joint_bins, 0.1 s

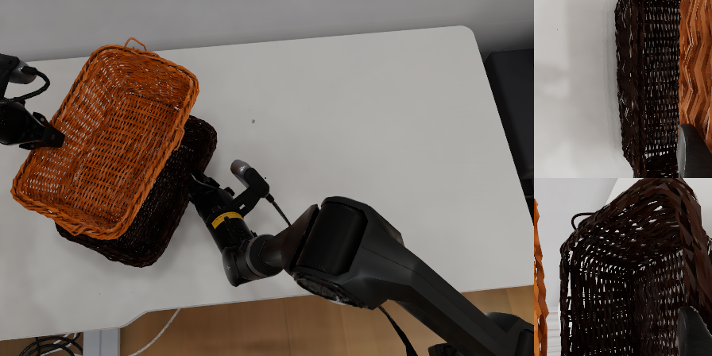R joints 60 141 -69 47 -50 51, 362 77 105, 83 34 -44, -27 -45 -85, 13. L joints 13 110 -81 -30 63 50, 401 289 240, 13 -41 -90, -47 -83 30, 13. Camera 10 -6 949, 37 -4 -93, -11 -99 0

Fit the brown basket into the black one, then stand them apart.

120 125 139 112 124 137 0 128 128 128 128 128 128 0
